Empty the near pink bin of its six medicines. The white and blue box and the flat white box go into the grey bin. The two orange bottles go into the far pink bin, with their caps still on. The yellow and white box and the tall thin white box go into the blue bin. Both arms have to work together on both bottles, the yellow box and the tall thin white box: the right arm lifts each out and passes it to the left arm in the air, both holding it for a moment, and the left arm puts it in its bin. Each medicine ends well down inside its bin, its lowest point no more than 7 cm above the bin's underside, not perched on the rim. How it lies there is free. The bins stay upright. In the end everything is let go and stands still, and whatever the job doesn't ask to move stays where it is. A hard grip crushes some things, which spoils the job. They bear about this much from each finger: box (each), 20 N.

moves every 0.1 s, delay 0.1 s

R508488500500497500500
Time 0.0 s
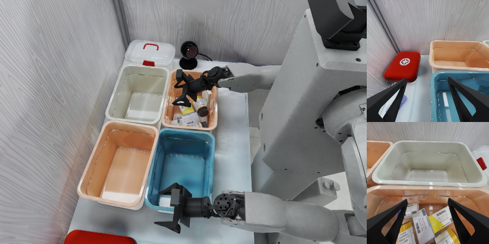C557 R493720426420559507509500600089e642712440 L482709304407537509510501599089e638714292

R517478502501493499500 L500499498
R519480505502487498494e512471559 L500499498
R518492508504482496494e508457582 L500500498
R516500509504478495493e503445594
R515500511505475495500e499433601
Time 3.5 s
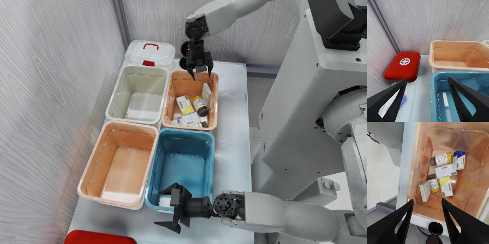C557 R524709440520595475402518488062e605646509 L482709304407537509510501599089e638714292

R506496505504495498500
R503497504502497499500
R500498502e498491502
Re498491502
R500497503
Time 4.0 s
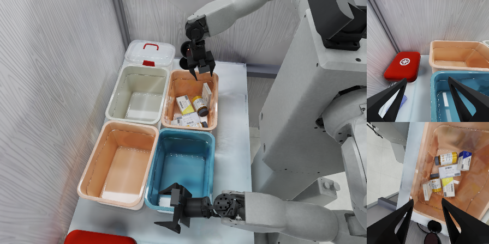C557 R526709440524595478404520483062e604646509 L482709304407537509510501599089e638714292

R498496503
R500499502
hold
hold
hold
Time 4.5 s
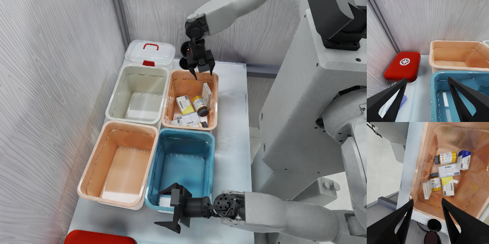C557 R525708441523595479403519484062e604645510 L482709304407537509510501599089e638714292

hold
hold
R504512508500496498480
R506523514500492496480
R504520513501495497490
R503518508501497499500
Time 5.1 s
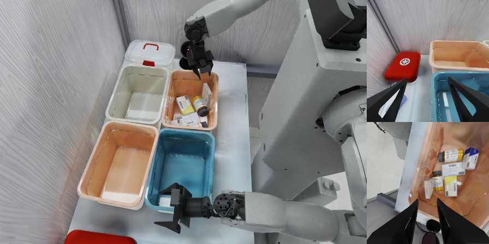C557 R527714445527594481405523477041e605645509 L482709304407537509510501599089e638714292

R505518505501496500500
R505519506501497499500
R505516506501498499500e499499500
R502510504e498497501
R499506503502499501500
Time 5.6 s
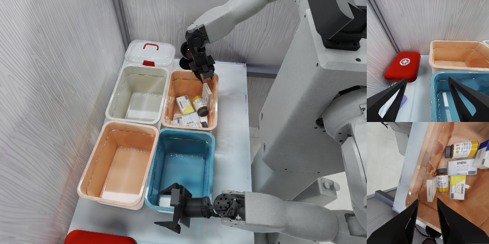C557 R531722446530594483407525473041e605647509 L482709304407537509510501599089e638714292

R495503503503499502500
R498507500
R499508498501500500500
R500509499502500500500
R499509499e497501500
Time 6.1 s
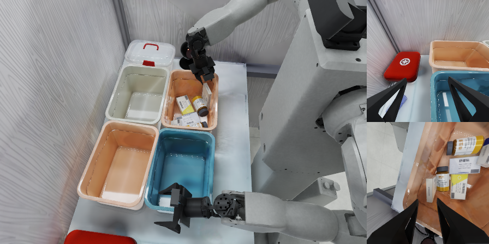C557 R530725447529595488407525472041e605647509 L482709304407537509510501599089e638714292

R500506499e497498500
R495500501
R493497502
R497499502
R498500501
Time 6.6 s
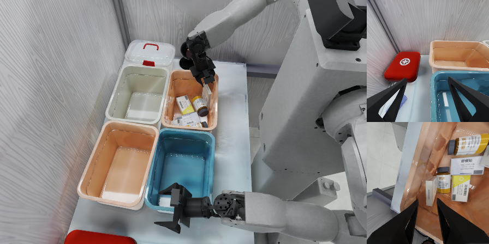C557 R530726447529595488407525472041e604648509 L482709304407537509510501599089e638714292

R498500501
R498500501
hold
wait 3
R500510501501499500500
R500521502502499499500
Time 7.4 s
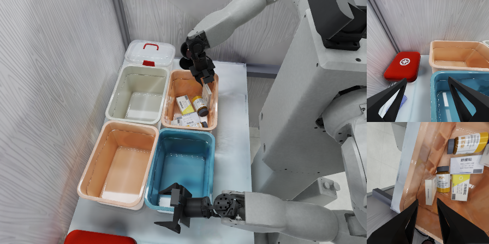C557 R529727448528595489407524473041e604649508 L482709304407537509510501599089e638714292

R502526499502499500500
R504524495501499500500
R505515496
R504513497
R503512499501499500500
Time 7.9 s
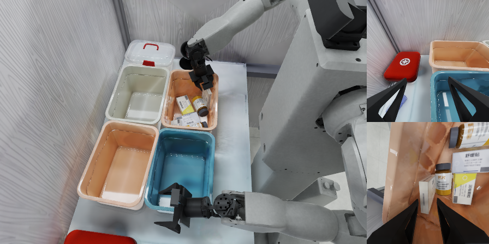C557 R529736448527596492407524473041e603653507 L482709304407537509510501599089e638714292

R504511498
R504506497
R502503498
R500503498499500502495
R497503498498499504495
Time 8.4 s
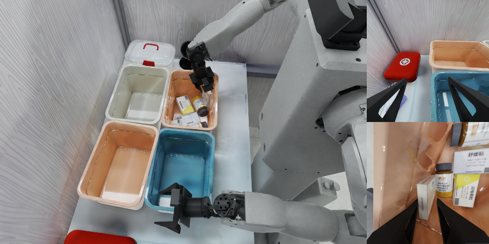C557 R529738447525596491406522472038e603653507 L482709304407537509510501599089e638714292

R498502498498499505492e501491503
R496501498498499506492e502489504
R496498499498498506492
R494498499498498506492
R500499499499499502492
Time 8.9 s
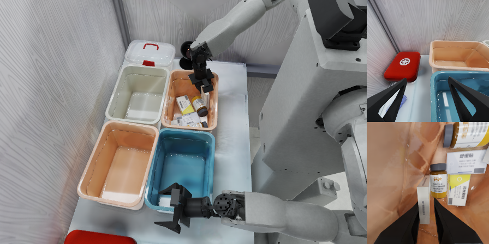C557 R526739447515598489405512471023e604651508 L482709304407537509510501599089e638714292

R502500499500500500492
R503500498499499500492
R502500498499499500492
R503500498500500499494
R502500498
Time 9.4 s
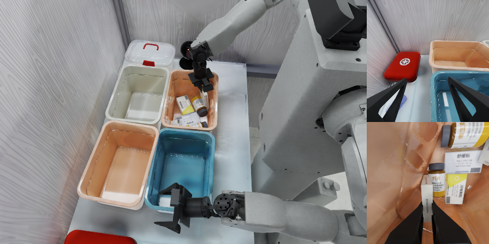C557 R526738447515598489405511471012e604650508 L482709304407537509510501599089e638714292

hold
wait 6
R499491500 L504498508498504503495
R499481501 L509498516496508506495
R496469501 L513500521494510508492
R493462504500500501500 L514501520494510507492
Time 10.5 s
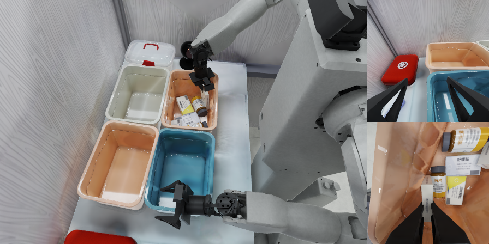C557 R527733445517598488405513470012e604648509 L484708308406529515518507598082e641712288

R492467504 L511500517495508506492
R489473495497499502500 L510499516495508505492
R485475485493498502500 L510498520494509506492
R482475480491497502500 L511499521494509506492
R481476476489497504500 L511498524493510506492
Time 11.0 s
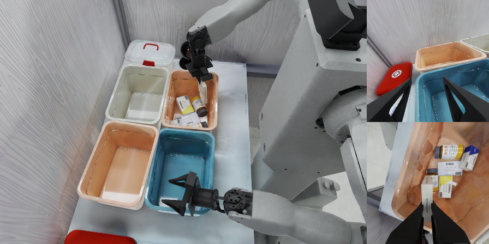C557 R521718441515597481406508468012e603644510 L489707318406521527531519593065e645709278

R483477473486497506500 L513497528491511506492
R489484482490497505500 L509497521493508504492
R491486483490497505500 L509497521493508504492
R489485478487497506500 L511494529491510505492
R492488484490498504500 L509495523493508503492
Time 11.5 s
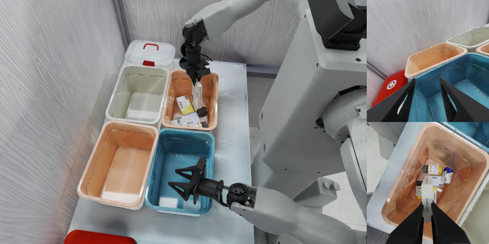C557 R515709430507592460408491463012e601645509 L495706332410518539543534583049e644707270

R494490484491498504500 L506492522492508502492
R492489478487498505500 L507490527490509503492
R493491483490498504500 L506491525492509503493
R493491483490498504500 L505492523492508501500
R491489479487498506500 L505492527489509500500
